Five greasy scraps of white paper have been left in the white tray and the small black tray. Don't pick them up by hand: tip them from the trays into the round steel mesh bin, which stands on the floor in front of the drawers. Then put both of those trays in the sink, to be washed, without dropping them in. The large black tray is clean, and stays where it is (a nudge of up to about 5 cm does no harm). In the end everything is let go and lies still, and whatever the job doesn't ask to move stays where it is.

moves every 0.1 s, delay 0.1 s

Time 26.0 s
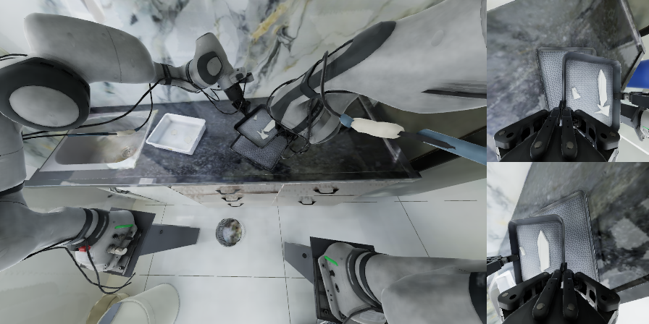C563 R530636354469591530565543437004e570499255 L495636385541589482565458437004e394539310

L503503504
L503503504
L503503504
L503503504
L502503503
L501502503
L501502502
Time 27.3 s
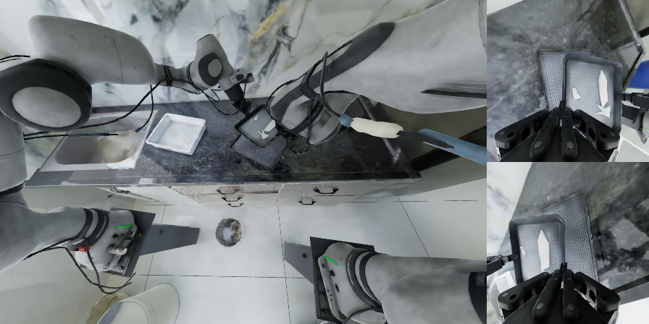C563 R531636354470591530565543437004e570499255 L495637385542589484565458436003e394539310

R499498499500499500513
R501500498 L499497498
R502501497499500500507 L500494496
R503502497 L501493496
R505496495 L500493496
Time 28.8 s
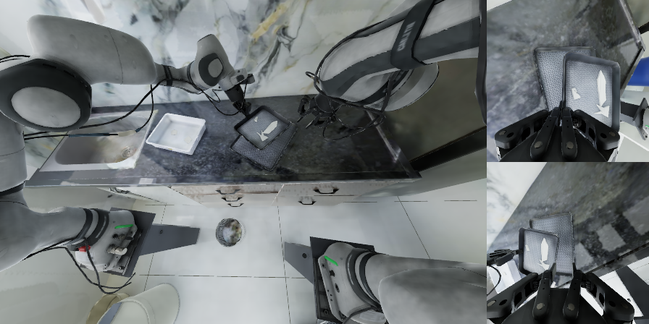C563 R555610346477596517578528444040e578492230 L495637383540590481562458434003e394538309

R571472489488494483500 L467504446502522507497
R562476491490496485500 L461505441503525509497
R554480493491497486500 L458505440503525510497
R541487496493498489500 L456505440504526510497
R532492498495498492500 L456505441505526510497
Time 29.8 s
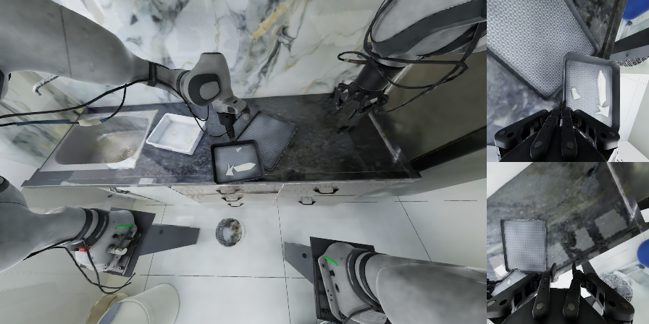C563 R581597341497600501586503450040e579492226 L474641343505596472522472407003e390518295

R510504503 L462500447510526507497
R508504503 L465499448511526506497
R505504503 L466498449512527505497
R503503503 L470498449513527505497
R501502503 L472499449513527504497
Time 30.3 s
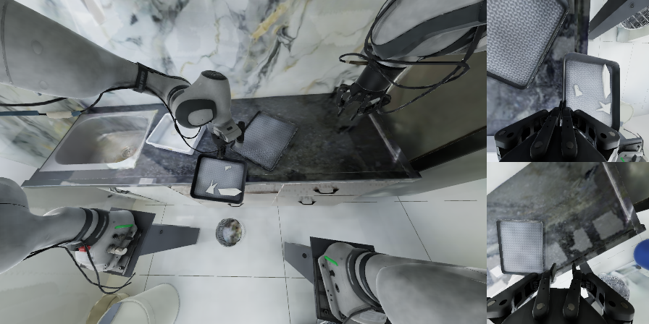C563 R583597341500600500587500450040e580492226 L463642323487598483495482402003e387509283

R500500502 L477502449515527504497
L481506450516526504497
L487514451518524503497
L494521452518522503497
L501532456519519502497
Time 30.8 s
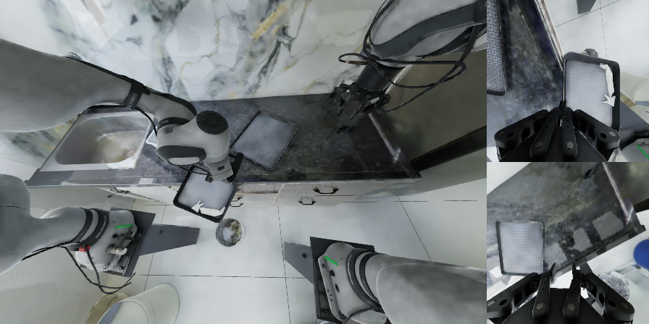C563 R584598342500600500587500450040e580492228 L456645304476597506465498406003e386503271

L506541459519516501497
L513552463519513501497
L517561466518511501497
L520569470517510501497
L524572474516509501497
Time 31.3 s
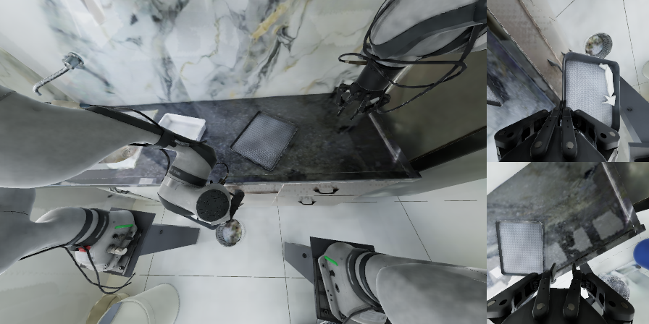C563 R584598342500600500586500450040e580492228 L455659288475590535448518416003e395508265

L526574478516508501497
L526574480517507501497
L526575482517507501497
L525576482517508501497
L524573484516508500497
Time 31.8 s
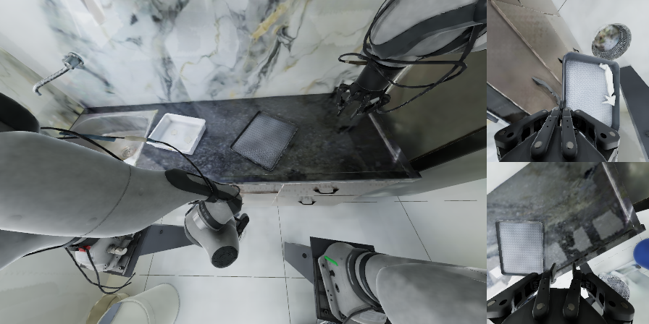C563 R584598342500600500586500450040e580492228 L460682279477581554442533426003e415526258

L522571485515508500497
L519562488512508500497
L517555491510508500497
L515542495508507500497
L513532498506506500497
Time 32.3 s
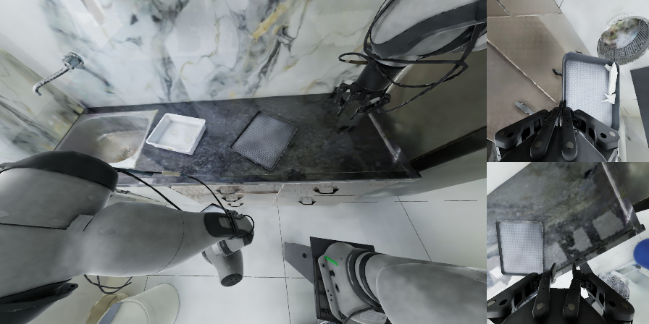C563 R584597342500600500586500450040e580492227 L464703273481572567437543436003e427547248

L511521500504505500497
L509514500502504500497
L506509501502503500497
L505507500501503500497
L503507500501503500497
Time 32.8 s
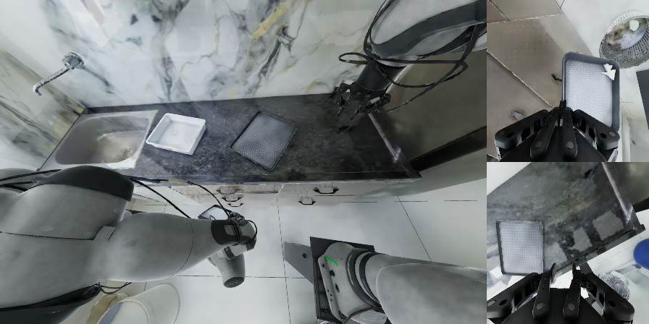C563 R584597342500600500586500450040e580492227 L466707273482570570436546438003e429554245

L502508499501503501497
L501508499501503501497
L501506499
L501504499
hold
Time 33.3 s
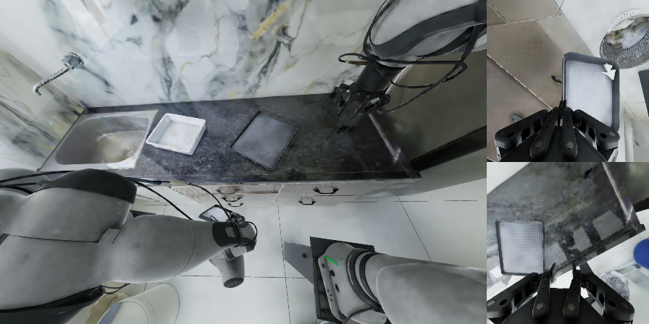C563 R584597341500600500586500450040e580492227 L466709273484569571434546440003e429556244

hold
L501497501
L500498501
L499498501
L498498500
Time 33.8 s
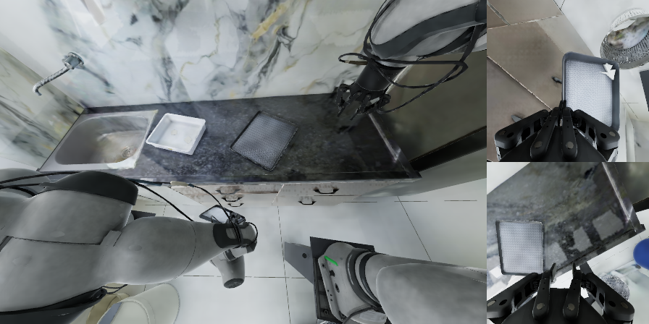C563 R584597341500600500586500450040e580492227 L467710273484569571434546441003e429556244

L498498500
L498498500
L498498500
L498498500
L498498500
L498498500
L498498500
L498498500
L498501498500501500497
L498503497501501500497
L500513496503503500497
L501523494504505500497
L502535491506507499497
L503545490508508498497
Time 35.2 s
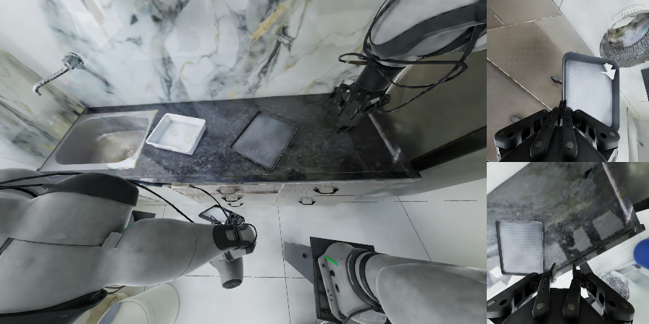C563 R584597341500600500586500450040e580492227 L466711273485568572431546443003e429558242

L506544483512509497497
L509540477515510496497
L510533470516510494497
L512528467517511493497
L510523466517511493497
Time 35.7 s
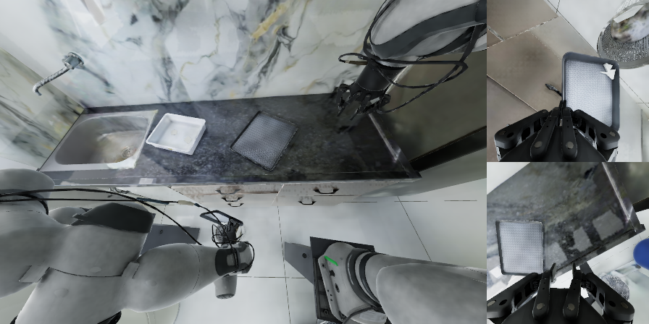C563 R584597341500600500586500450040e580492227 L465721265494558581425552458003e429572232

L508521468517511492497
L506518469517511492497
L503516470516511492497
L501512471516511491497
L499509471516511491497
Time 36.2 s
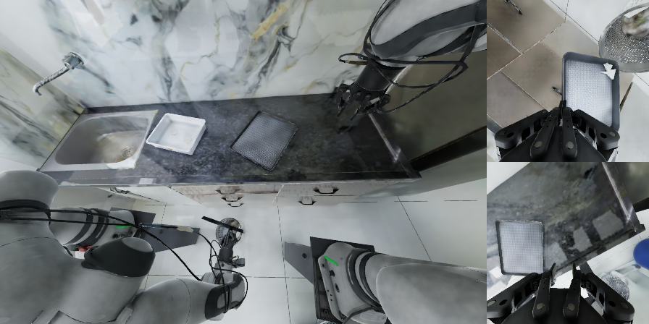C563 R584597341500600500586500450040e580492227 L465724252508541591424561480003e423585216

L498505473515510491497
L497503475514510491497
L497502480512508491497
L497502484510507492497
L498504490507505493497
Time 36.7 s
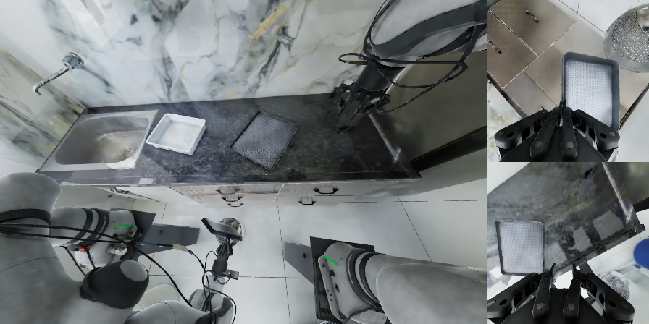C563 R584597341500600500586500450040e580492227 L462722242522524594427568500003e415594206

L499505494505504494497
L500506498504502495497
L501506501503501496497
L501507502502501496497
L501508502501501496497
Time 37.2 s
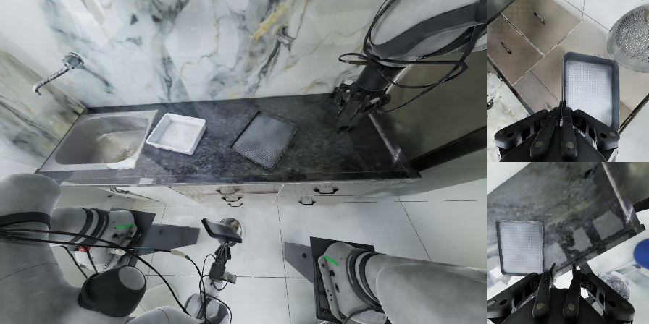C563 R584597342500600500586500450040e580492227 L462721239526519595429570505003e411597203

L500508502501501497497
L500508501501501497497
L499508501501501497497
L500506500
L500503500
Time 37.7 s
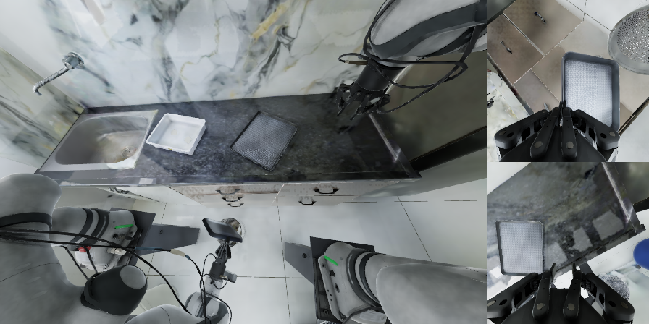C563 R584597341500600500586500450040e580492227 L462723240527518595430571506003e411599203

hold
L501498499
L501498500
L500498500
hold
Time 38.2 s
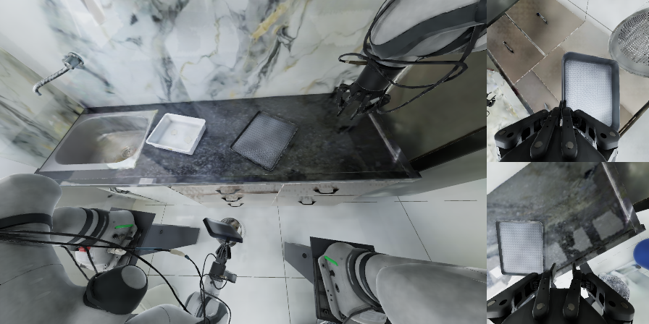C563 R584597341500600500586500450040e580492227 L462724239528517595431572507003e410601202

L499499501
L499499501
L499499501
L499499501
L499499501
L499499501
L499499501
L499499501
L499499501
L499499501
L499499501
L499499500
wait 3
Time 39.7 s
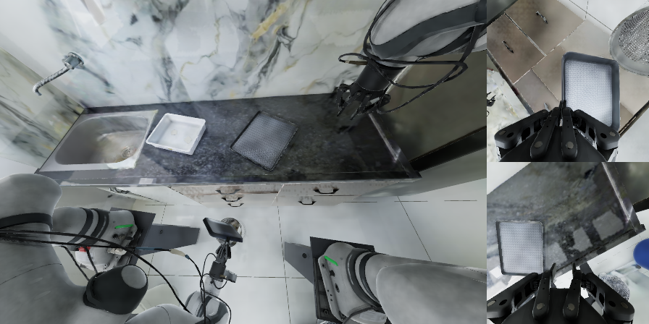C563 R584597342500600500586500450040e580492227 L462723240527517595431572507003e410600203

hold
hold
L499501499
L499501499
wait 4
L500495502498496501497
L500489504497493502497
L501474510493485504497
L501460515490479505497
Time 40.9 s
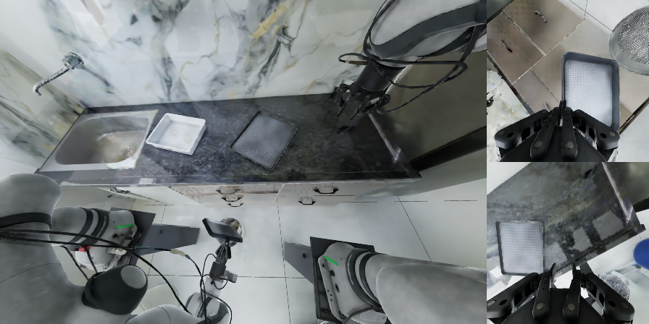C563 R584597342500600500586500450040e580492227 L462722240524518595430572504003e412597204

L501446520486473506497
L500436524483471507497
L497429527481470507497
L493426529481471507497
L489425531480472506497
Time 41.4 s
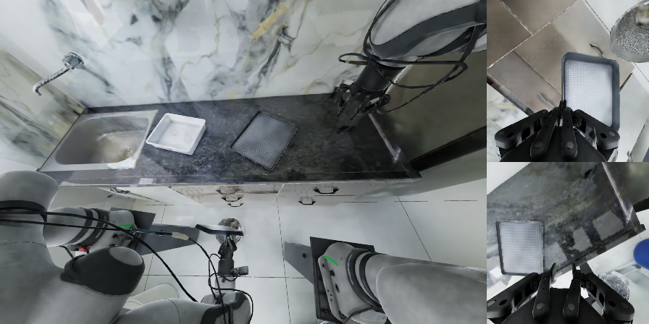C563 R584597342500600500586500450040e580492227 L464703248491534594430565470003e422575216

L486425531480473506497
L483426533479473504497
L482426534479474503497
L481428536478474502497
L480429538478474501497
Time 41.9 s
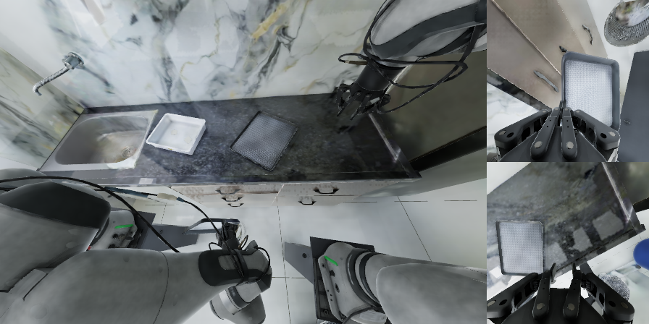C563 R584597342500600500586500450040e580492227 L461675261457553573444548433003e424544238

L478431541478474499497
L477434543478474497497
L473438545478474495497
L471441547478474494497
L468447549479474492497
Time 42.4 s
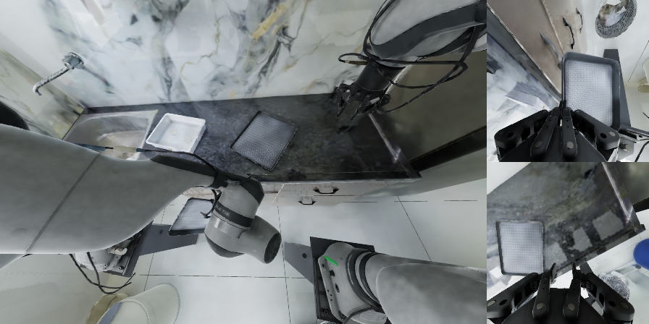C563 R584597342500600500586500450040e580492227 L452650280436567538473527408003e410520258

L466452552480474491497
L463458555482473489497
L461462557483473488497
L458468559484473486497
L457471560485473485497
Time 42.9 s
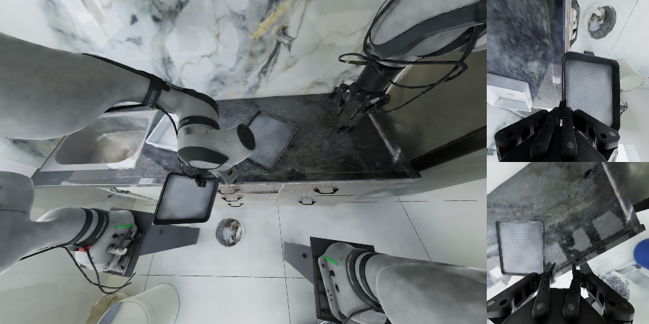C563 R584597342500600500586500450040e580492227 L435633302436577498508504400003e391506270

L453476560488473484497
L452479561489473484497
L448483561492473483497
L447485561493473483497
L443488560495474482497
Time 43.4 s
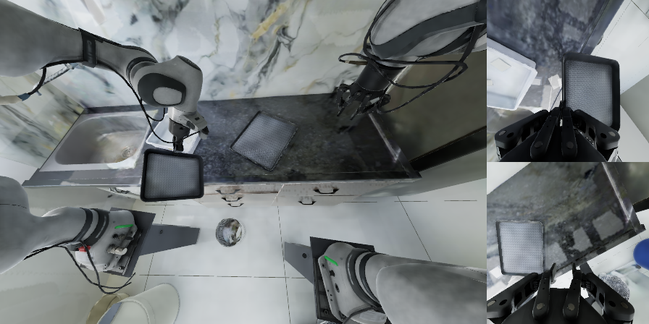C563 R584597342500600500586500450040e580492227 L412625325456583465542484410003e375500276

L441490560497474482497
L437493558500474483497
L434494558502474483497
L430496555504475484497
L427497553505475484497
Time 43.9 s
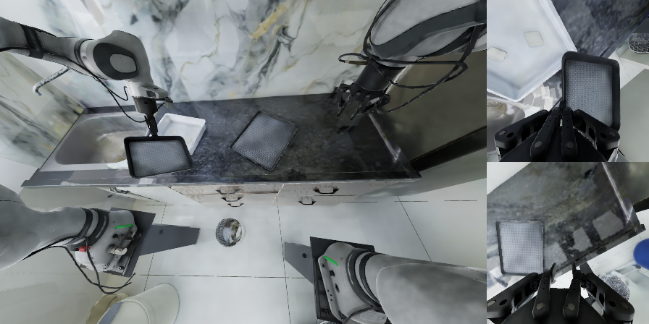C563 R584597342500600500586500450040e580492227 L383622344488587451564469430003e362499281

L423499550507476485497
L421500549509476486497
L417503547510476488497
L414505546511477489497
L411510544512478490497
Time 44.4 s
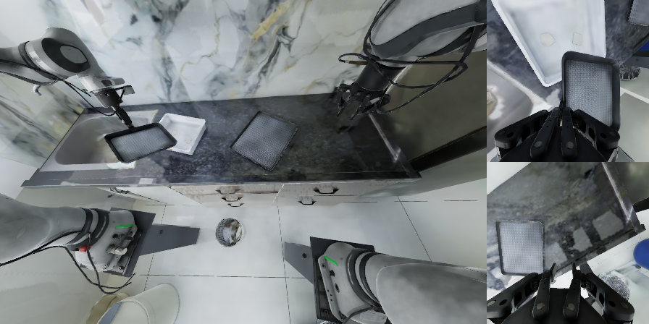C563 R584597342500600500586500450040e580492227 L351623357519589459577461449003e351499283

L408513545512478492497
L405517545513479493497
L403520545513480495497
L401525544513481496497
L399529542512482497497
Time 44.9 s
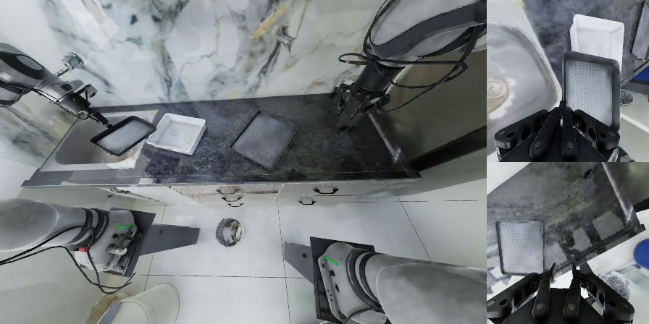C563 R584597342500600500586500450040e580492227 L316628365539590482584457466003e340502289

L399537541511484498497
L399543540510485499497
L403554540509486500497
L408563540508488500497
L418574539505490500497
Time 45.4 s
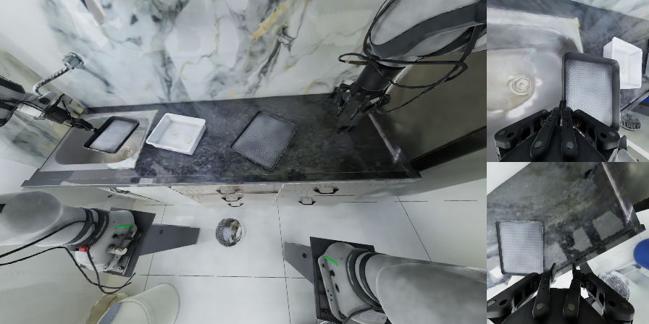C563 R584597342500600500586500450040e580492227 L282640371544590505588458479003e327514300

L426583539504492500497
L437591538502494500497
L446597537501496500497
L457601534
L464603533500499500497
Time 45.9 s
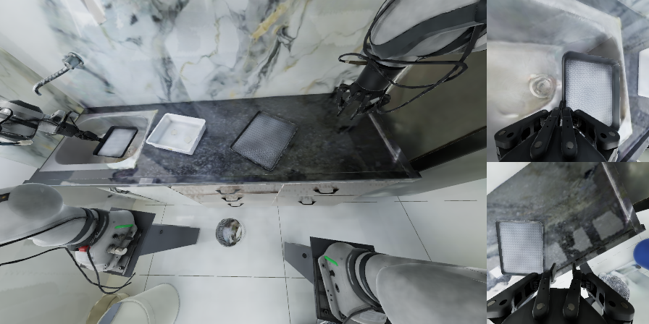C563 R584597342500600500586500450040e580492227 L259668376544589512589457487003e310538311

L473598530
L478592528500499500497
L484576525
L488563523
L492546521
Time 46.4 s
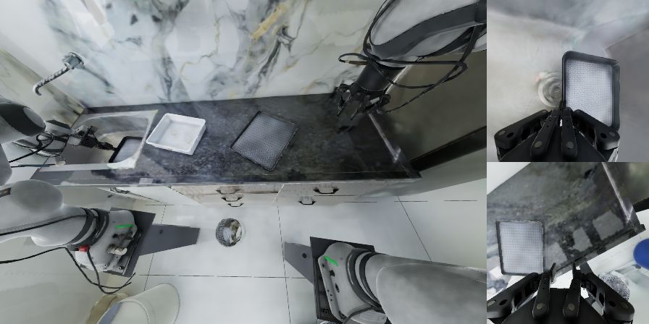C563 R584597342500600500586500450040e580492227 L252700379545589511589456487003e300567315

L494535519
L496522517
L497514515
L498509513
L500506511
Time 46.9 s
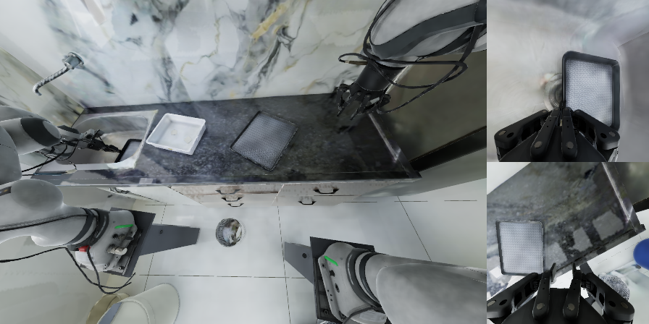C563 R584597342500600500586500450040e580492227 L250709381544589512589457487003e298579313

L501506509
L502507508
L502506508
L500502508
L497497509
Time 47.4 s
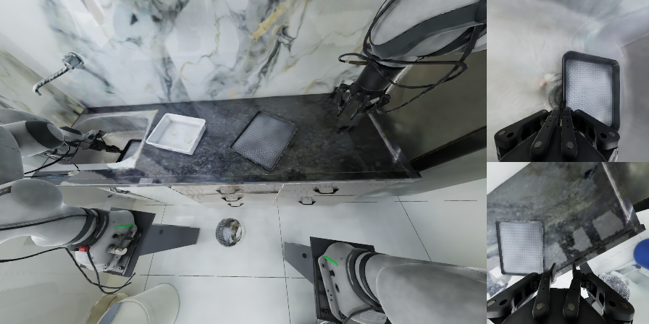C563 R584597342500600500586500450040e580492227 L251711382545588512589456489003e298582313

L496494507
L497493505
L498496501
L500499498
L501500497
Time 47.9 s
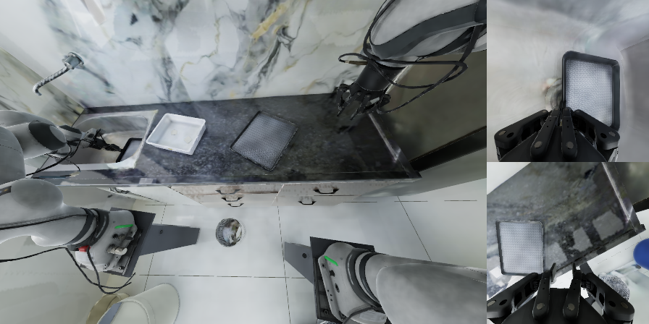C563 R584597342500600500586500450040e580492227 L250710384544589512589457488003e298584312

L502500498
L502500498
L502500498
L502500498
L502500498
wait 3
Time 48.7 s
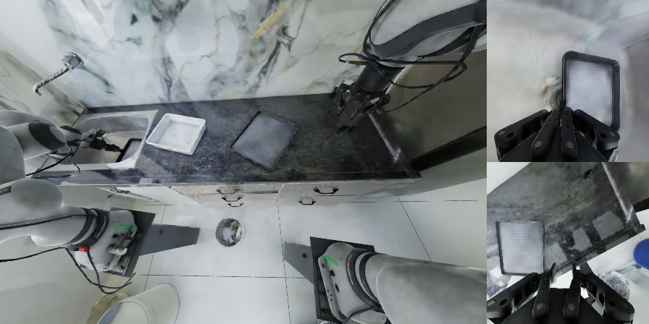C563 R584597342500600500586500450040e580492227 L250711384545589512589456488003e298584312

L500498501
L500498501
L500498501
L500500501
L500503500
L500505500
L499507500
L499508500
L498510500
L498511500
L498512501
L497511501500500501514
L496509502500500501506
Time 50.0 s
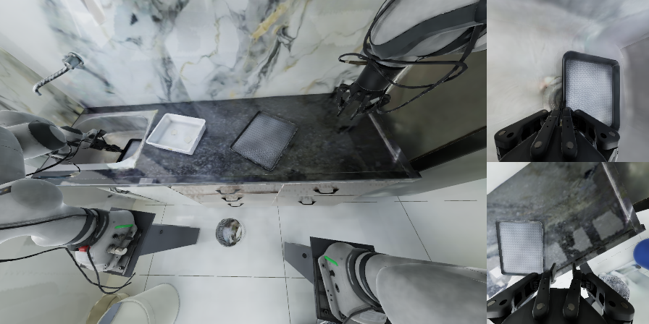C563 R584597342500600500586500450040e580492227 L251711383545588512589456488004e298584312

L496508502500500501513
L495507502
L495506502500500501506
L494505502
L491498501
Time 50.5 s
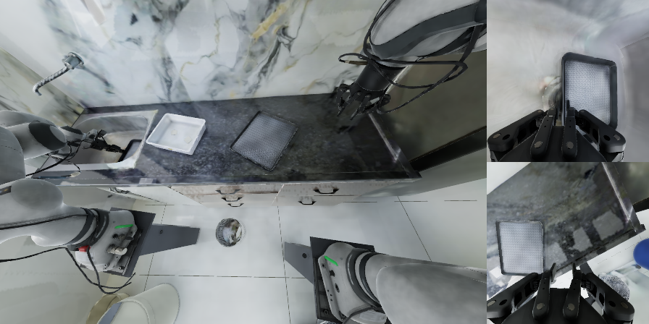C563 R584597342500600500586500450040e580492227 L251711383545588512589456488018e298584312

L488492500
L487475499
L488459498
L496440498500500500522
L504427495499500500522e505423503
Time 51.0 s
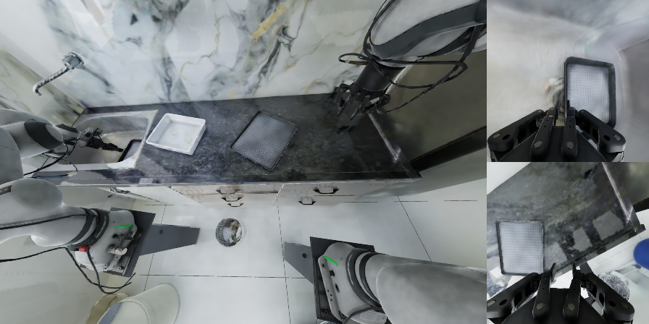C563 R584597342500600500586500450040e580492227 L248706385544589513590457488020e297580312

L519422493500501499518e512411502
L532422493500501498509
L547430493501501498500
L557440491501502499500
L566452491502502500500
